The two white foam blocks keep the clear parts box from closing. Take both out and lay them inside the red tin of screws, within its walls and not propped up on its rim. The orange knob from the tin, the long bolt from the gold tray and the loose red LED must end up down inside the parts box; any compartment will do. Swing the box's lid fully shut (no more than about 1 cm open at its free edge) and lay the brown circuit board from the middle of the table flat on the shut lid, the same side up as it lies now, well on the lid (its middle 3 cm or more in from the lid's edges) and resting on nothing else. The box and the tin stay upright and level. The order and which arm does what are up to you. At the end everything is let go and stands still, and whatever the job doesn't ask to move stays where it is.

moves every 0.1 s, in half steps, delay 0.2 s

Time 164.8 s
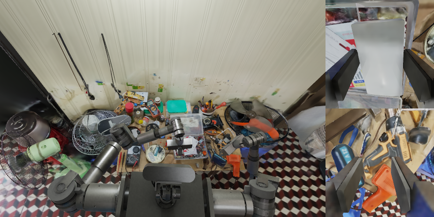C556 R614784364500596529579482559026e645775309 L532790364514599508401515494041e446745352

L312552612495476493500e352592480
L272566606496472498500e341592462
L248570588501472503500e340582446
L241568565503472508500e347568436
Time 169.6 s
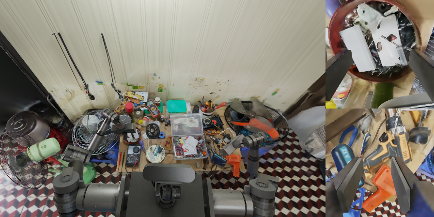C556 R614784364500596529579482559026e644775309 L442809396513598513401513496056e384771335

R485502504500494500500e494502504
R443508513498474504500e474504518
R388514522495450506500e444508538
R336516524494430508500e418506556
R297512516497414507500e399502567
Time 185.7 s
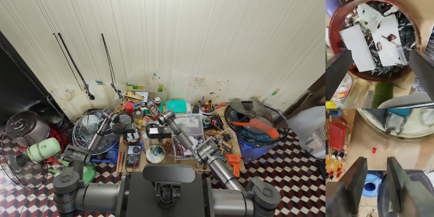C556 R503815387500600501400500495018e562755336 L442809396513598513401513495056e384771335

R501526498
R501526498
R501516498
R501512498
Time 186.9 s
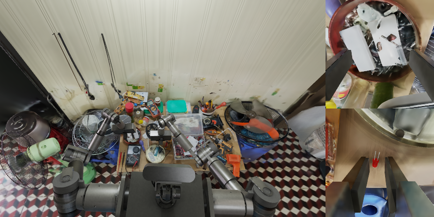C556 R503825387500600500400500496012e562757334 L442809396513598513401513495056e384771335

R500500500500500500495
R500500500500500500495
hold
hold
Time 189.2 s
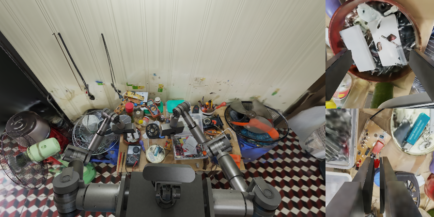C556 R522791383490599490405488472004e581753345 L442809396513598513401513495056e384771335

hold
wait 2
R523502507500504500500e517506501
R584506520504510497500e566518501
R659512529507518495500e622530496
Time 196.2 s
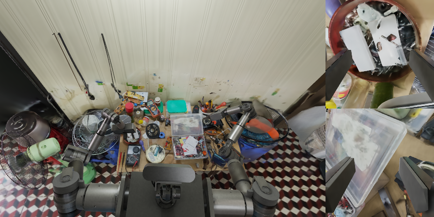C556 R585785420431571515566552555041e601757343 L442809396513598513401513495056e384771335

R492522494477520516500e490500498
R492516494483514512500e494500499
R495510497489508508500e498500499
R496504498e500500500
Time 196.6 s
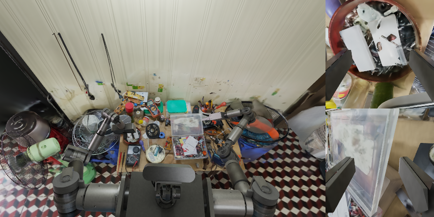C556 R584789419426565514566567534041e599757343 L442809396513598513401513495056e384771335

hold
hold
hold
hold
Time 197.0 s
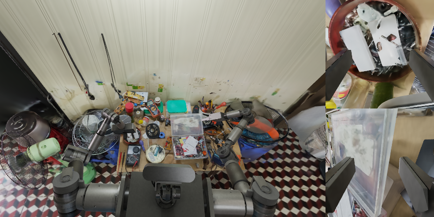C556 R583790419425564514565569532041e599757343 L442809396513598513401513495056e384771335

R492508503
R483516503
R479518503
R477518502
R479516503
R479516501
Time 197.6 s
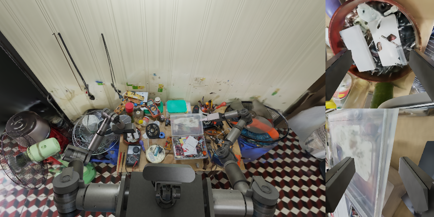C556 R580793420425564514565569531041e597758342 L442809396513598513401513495056e384771335

R487506498504496500495
R493498497508490502495
R498486495513484504500
R502476492519480507500
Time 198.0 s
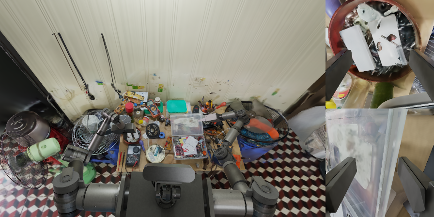C556 R576795420424563514563569536037e596759342 L442809396513598513401513495056e384771335

R506474492522480506500
R505476489522480506500
R504476487522480506495
R504476487522480506495
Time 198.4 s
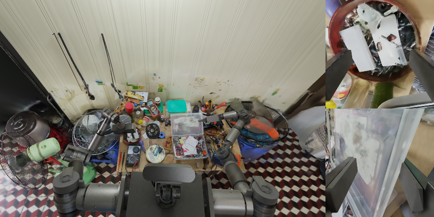C556 R577790417419558511553564555037e599759342 L442809396513598513401513495056e384771335

R505478485522480506495
R505478485523480507500
R504478482523480507500
R504480482522482506500
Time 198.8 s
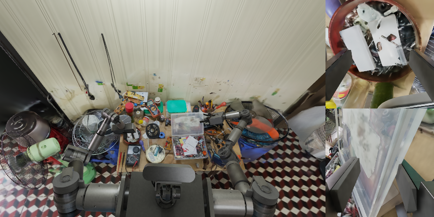C556 R577785414415552507540555573031e601759342 L442809396513598513401513495056e384771335

R505482480522482504500
R504484478522482504500
R504484478522482504495
R504486478522482504495
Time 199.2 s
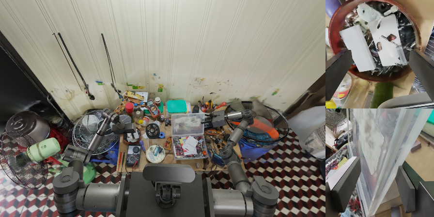C556 R578781410412548503527543586030e604759342 L442809396513598513401513495056e384771335

R504488478522482504495e518512491
R503488475522482504500e517514488
R506492474522484504500
R506492474522484504500
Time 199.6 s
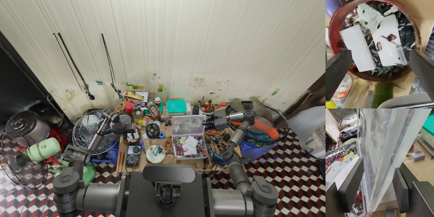C556 R578777404410544499512527595024e606761340 L442809396513598513401513495056e384771335

R504494473523482502500
R504496473523482502500
R504498473521484501500
R502498472521486501500
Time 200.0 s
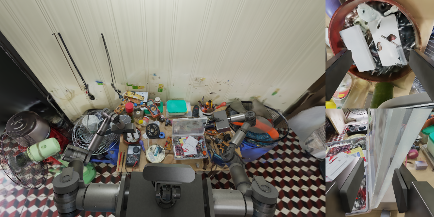C556 R579776399410542495499510600024e607763338 L442809396513598513401513495056e384771335

R502500472523486502500
R502502472523486502500e516524476
R502504472522488500500e519526474
R506510469521490497500
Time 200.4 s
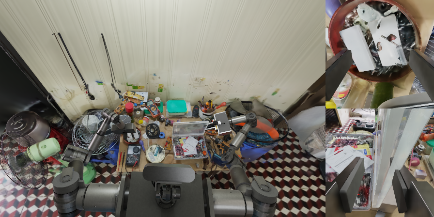C556 R579775393409541492488492599024e608766335 L442809396513598513401513495056e384771335

R505508471523490498500
R504508473522488500500
R502510472521488497500
R502512472521490497500e522524468
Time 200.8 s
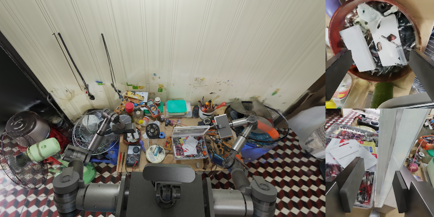C556 R580776388410543493481477595024e610770331 L442809396513598513401513495056e384771335

R502514472523488498500e528526465
R507520470522488495500
R506516474522488495504
R503516475522488495500
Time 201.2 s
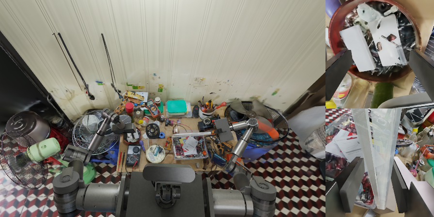C556 R580779382412547492471460587024e613775325 L442809396513598513401513495056e384771335

R503516475520488494509e526518468
R501516474520488494507e532518465
R506522474521488492500
R505520476521488492500
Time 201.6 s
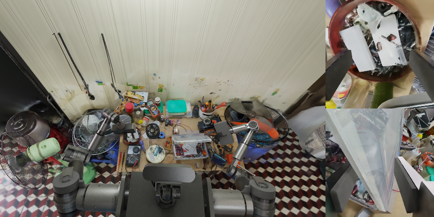C556 R581781377414551492462447576034e616778320 L442809396513598513401513495056e384771335

R503520475520488492500
R502520477520486492500e533512469
R502520477520486492500e538510467
R508522475518488491500
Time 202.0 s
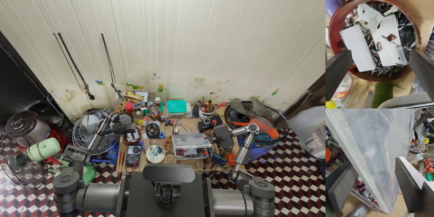C556 R581785372417556493453438562034e620781314 L442809396513598513401513495056e384771335

R503520475516488494500
R500518476515488496500
R502516477514490498500e526508468
R503516475513490500500e531508464
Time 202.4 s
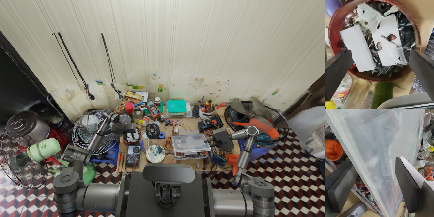C556 R582789367421560493445433549034e625783308 L442809396513598513401513495056e384771335

R507518472509490500500
R504514473508492502500
R503510479507494503500
R504510482506496505500e524504469
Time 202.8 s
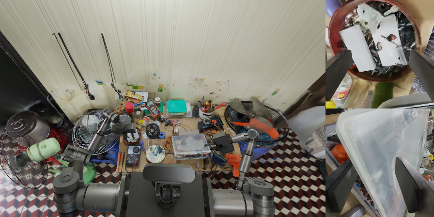C556 R582792362421560493442428539034e629785302 L442809396513598513401513495056e384771335

R510506489e531498477
R519506493
R520500501
R520498501
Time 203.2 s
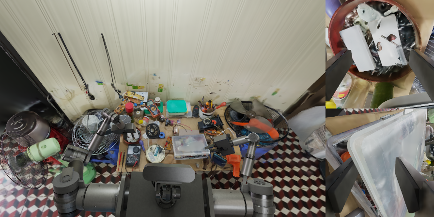C556 R584793360419559493443426536034e633785298 L442809396513598513401513495056e384771335

R521494501
R521492503e531488499
R518492504e531488499
R520490501
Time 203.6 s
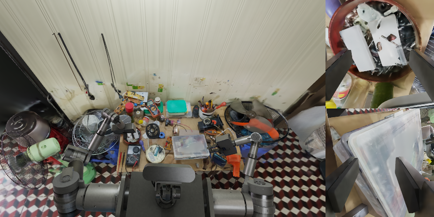C556 R587792360419558493443426536034e635784298 L442809396513598513401513495056e384771335

R517482501
R516478503
R514474502
R513474502e525486508
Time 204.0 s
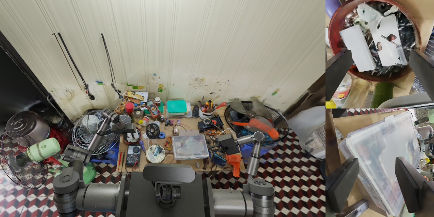C556 R591789361419559493443426536034e640782298 L442809396513598513401513495056e384771335

R513474502e528484507
R511488501
R504496502
hold
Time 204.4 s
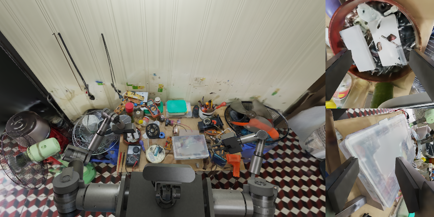C556 R593784361419558493444426536034e643780300 L442809396513598513401513495056e384771335

hold
L504500500500504500500e502500501
L518502500500512500500e507498503
L536502499501522498500e514496509
L552502498502532496500e520496514
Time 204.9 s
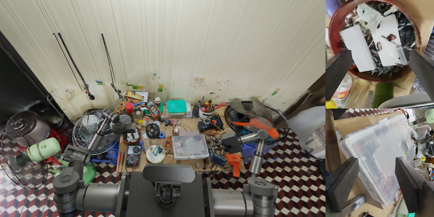C556 R593784361419558493443426536034e643780300 L443810396513598513401513499056e385771336

L565500498504542497500e527494517
L577500497504548497500e534490523
L587500495504554495500e539488525
L593498491504560495500e543486527
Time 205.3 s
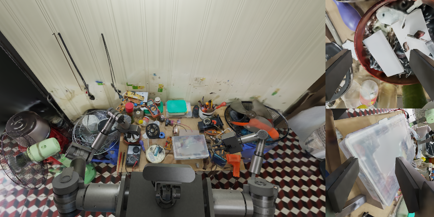C556 R593784361419558493443426536034e643780300 L454810396517598510404514524056e389770339

L596498488506564496500e546482529
L597496487509564495500e547482527
L596496484509564495500e547480527
L595496483511564496500e547478527
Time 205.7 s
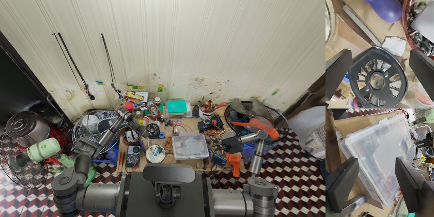C556 R593784361419558493443426536034e643780300 L475810393525597504430515569056e399766345

L590496483512564494500e548478525
L585496481512560494500e545478522
L576496481511556496500e543476521
L568496484511552496500e542476518
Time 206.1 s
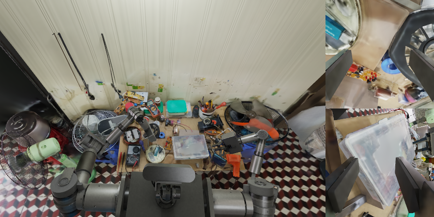C556 R593784361419558493443426536034e643780300 L492810390529596500465511593056e407762349

L560496486511546496500e537478515
L549498486510538498500e532482513
L538498489507530499500e526484510
L528500493504522500500e521488508
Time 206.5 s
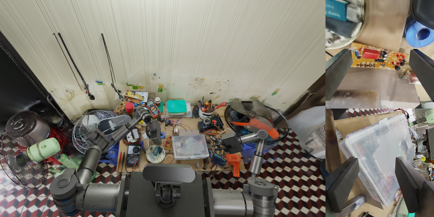C556 R593784361419558493443426536034e643780300 L506809386531595496505503600056e415758352

L517498497504512500500e512494503
L508498497e504498502
hold
hold
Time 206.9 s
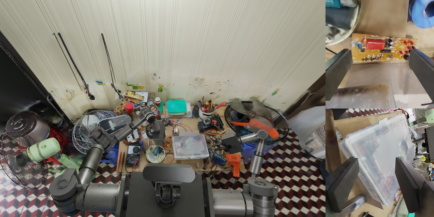C556 R593784361419558493443426536034e643780300 L510809385530595495515501599056e418756354

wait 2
L506510501492506498500
L511520501484510497500
L513524502481510498500
L515522501481510498500
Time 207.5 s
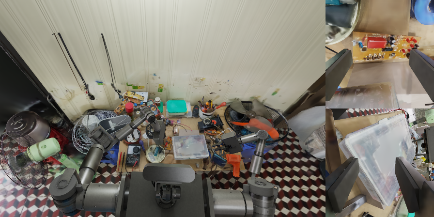C556 R593784361419558493443426536034e643780300 L511810385531595490519504598056e420756354

L513520500485508499500e545496493
L512520499487506498500e540498490
L516520494493502497500
L512524493
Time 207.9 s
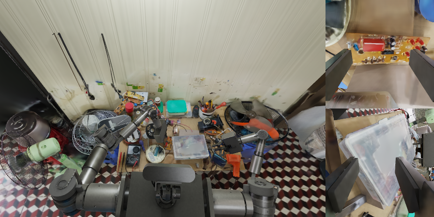C556 R593784361419558493443426536034e643780300 L514815386532592477526515595056e428754353

L511524492
L508522493
L505518494
L505516494
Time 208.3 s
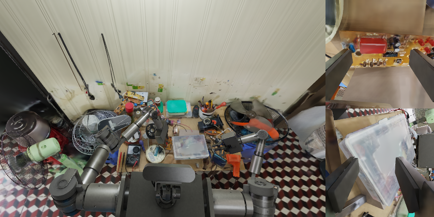C556 R593784361419558493443426536034e643780300 L516819384532591475526516595056e431755352

L504510495500500500495
L501504498499500502495
L500500500499500502489
L500500500500500500489
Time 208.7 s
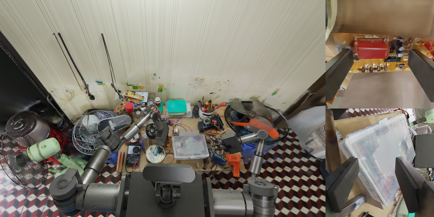C556 R593784361419558493443426536034e643780300 L517822384532591475526517595052e432756351

L500500500500500500489
L498500499500500500489
L500500500500500500489
L500500500500500500495
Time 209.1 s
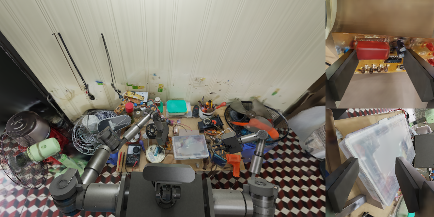C556 R593784361419558493443426536034e643780300 L517822383532591475526517595044e432756351

L500500500500500500495
L502494505500500500495
L502490510500500500505
L503482508506500501500
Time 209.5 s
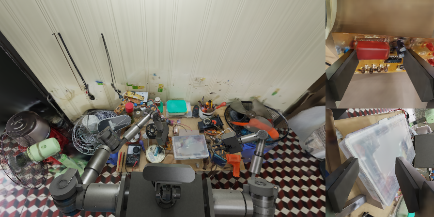C556 R593784361419558493443426536034e643780300 L517822384532591475526517595044e432756351

L502476505513500502500
L497474501515502501500
L493476501517502501500
L487482500513500502500e478514494
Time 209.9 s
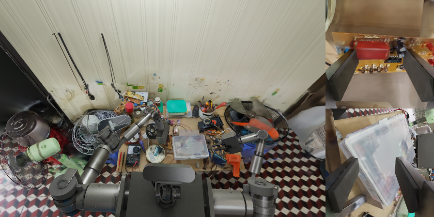C556 R593784361419558493443426536034e643780300 L517817385531593482526510596044e430755352

L483486499507500499500e481516493
L480490495504500500500
L475494497
L472494498504500500500
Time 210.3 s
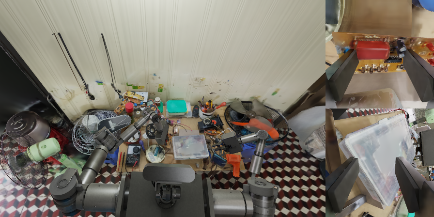C556 R593784361419558493443426536034e643780300 L514814385530595488526503596044e425757351

L472494498
L477490498504500500500
L481486498
L489480499
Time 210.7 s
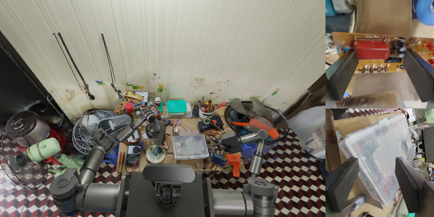C556 R593784361419558493443426536034e643780300 L510812384530595491527501596044e421759351

L496476503500496500500
L501472503
L502472501502496501500
L500472500
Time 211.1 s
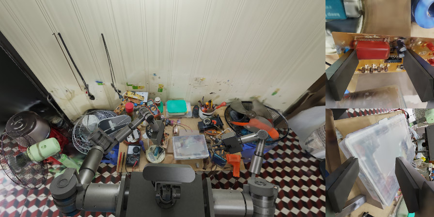C556 R593784361419558493443426536034e643780300 L508808384530595492525501597044e419758352

L500472500501496498500
L501472503
L501474503502496501500
L499472502502494501500
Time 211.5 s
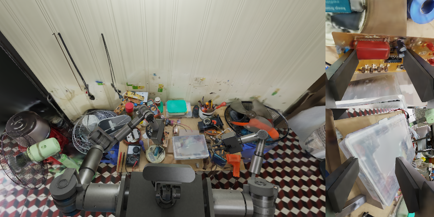C556 R593784361419558493443426536034e643780300 L508802384531595493522500598044e419756353

L500472500
L502472501501496498500
L502472501
L500472500502496501500
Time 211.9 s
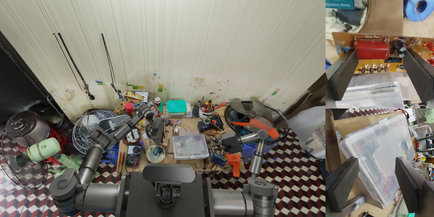C556 R593784361419558493443426536034e643780300 L508797384531595495518499598044e419755354

L502472501
L502472501500496500500
L502472501501494498500
L501484503
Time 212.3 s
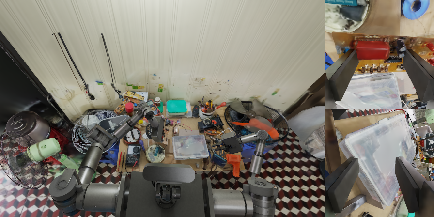C556 R593784361419558493443426536034e643780300 L507791384530595496515499599044e419753356

L499494502
hold
hold
L524498491e519494502
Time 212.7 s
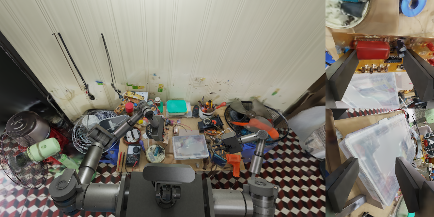C556 R593784361419558493443426536034e643780300 L508789384531595497514499599044e422751356

L583496471498498499500e560478504
L643492442498496499500e604462501
L668488423502496501500e625450493
L651490421504496502500e618452485
L599494441e580466485
